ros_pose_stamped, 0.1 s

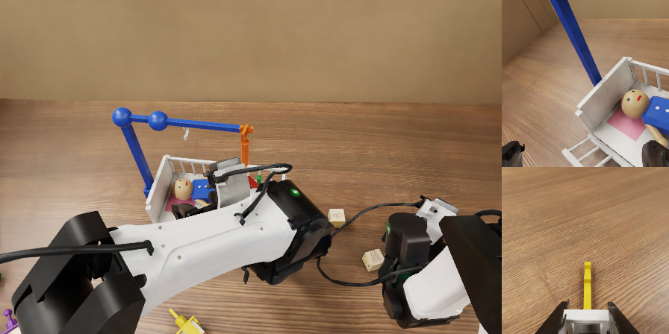R 380 -313 47, 77 -55 -34, -58 -81 -1, 22. L 310 116 203, 64 70 -31, 60 -71 -37, 64. Camera 7 -5 703, 60 6 -80, 5 -100 -4
right_pose: {position: {x: 0.3800, y: -0.3126, z: 0.0473}, orientation: {x: 0.780, y: -0.253, z: 0.547, w: 0.173}}
right_gripper: {position: 0.0216}
left_pose: {position: {x: 0.3101, y: 0.1164, z: 0.2032}, orientation: {x: -0.792, y: -0.173, z: -0.477, w: 0.341}}
left_gripper: {position: 0.0642}

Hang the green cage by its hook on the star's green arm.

right_pose: {position: {x: 0.3788, y: -0.3124, z: 0.0468}, orientation: {x: 0.780, y: -0.252, z: 0.546, w: 0.173}}
right_gripper: {position: 0.0103}
left_pose: {position: {x: 0.3001, y: 0.1535, z: 0.1952}, orientation: {x: -0.774, y: -0.247, z: -0.476, w: 0.336}}
left_gripper: {position: 0.0647}
